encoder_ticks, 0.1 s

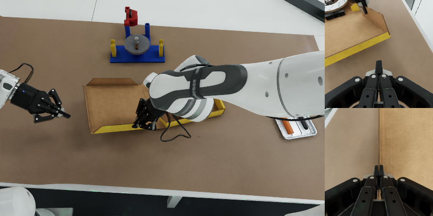R joints -3 17 51 -129 46 151 -101, 341 89 73, -22 59 -78, 95 32 -3, 4. L joints 19 -11 -5 -149 -48 100 145, 341 323 119, -16 -80 -58, -98 20 -1, 0. Camera -9 7 837, 49 -1 -87, 4 -100 4
2012,2243,2632,580,2573,3767,894,4,2263,1925,1989,352,1500,3184,3696,0

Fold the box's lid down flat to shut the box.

1897,2170,2699,534,2752,3691,716,0,2261,1927,1986,353,1498,3187,3694,0
